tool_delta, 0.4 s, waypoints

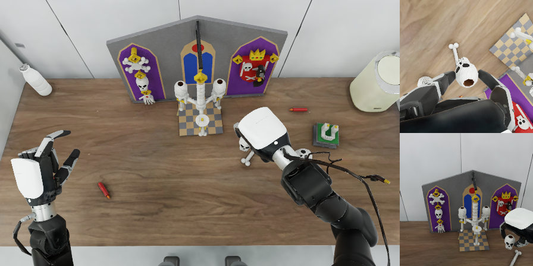R 125 671 276, 6 97 24, -69 -13 71, 35, tips -10 127 179, -7 183 173, -12 129 110, -34 125 105, -51 127 109. L -319 616 248, 58 32 75, -9 -89 45, 49, tips 56 120 171, 51 191 164, 41 131 105, 62 128 97, 78 128 96. Camera 849, 0 91 41, 100 0 0

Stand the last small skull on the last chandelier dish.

R525637434491505461465t500500500i500500500m500500500 L500500500500500500507t500501500i500500500
